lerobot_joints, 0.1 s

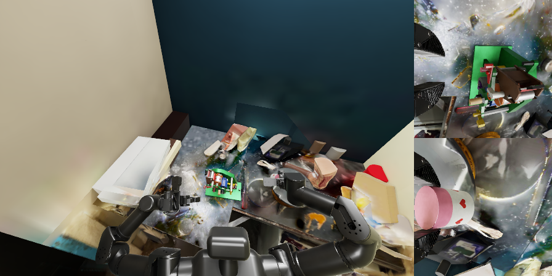R joints 3 -138 1 -129 -51 37 17, 489 -418 228, 57 -24 -78, 81 0 59, 61. L joints -32 68 -13 -132 162 46 68, 364 144 217, 39 -52 -76, -22 -86 47, 37. Camera -75 76 1192, 70 -1 -71, -2 -100 0
{"right_j1.pos": 2.6, "right_j2.pos": -138.3, "right_j3.pos": 0.6, "right_j4.pos": -128.9, "right_j5.pos": -51.1, "right_j6.pos": 37.1, "right_j7.pos": 16.9, "right_grip.pos": 58, "left_j1.pos": -31.6, "left_j2.pos": 68.2, "left_j3.pos": -12.6, "left_j4.pos": -132.2, "left_j5.pos": 161.6, "left_j6.pos": 46.1, "left_j7.pos": 67.5, "left_grip.pos": 35}

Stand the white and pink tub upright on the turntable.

{"right_j1.pos": 2.6, "right_j2.pos": -142.0, "right_j3.pos": 4.5, "right_j4.pos": -126.8, "right_j5.pos": -42.3, "right_j6.pos": 30.0, "right_j7.pos": 23.3, "right_grip.pos": 19, "left_j1.pos": -31.6, "left_j2.pos": 68.2, "left_j3.pos": -12.6, "left_j4.pos": -132.2, "left_j5.pos": 161.6, "left_j6.pos": 46.1, "left_j7.pos": 67.5, "left_grip.pos": 35}
